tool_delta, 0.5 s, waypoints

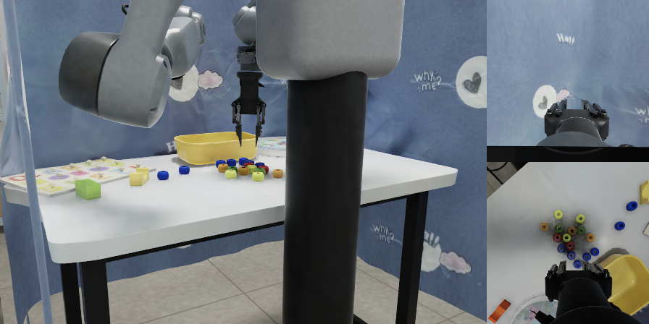R 14 199 1129, -1 100 2, -99 -1 14, 41. L -375 -35 973, -90 8 43, 43 0 90, 39. Camera 268, 0 22 98, 100 0 0

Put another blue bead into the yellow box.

R506494557501502495501 L500500500500500500501
